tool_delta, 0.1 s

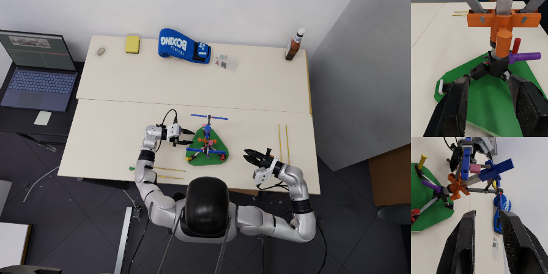R 162 826 227, -83 27 49, 2 -86 51, 22. L -46 970 338, 96 29 -2, -3 1 -100, 36. Camera 1079, 1 94 33, 100 -1 0

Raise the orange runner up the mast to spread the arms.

R500500500500500500501 L514506508495507500501
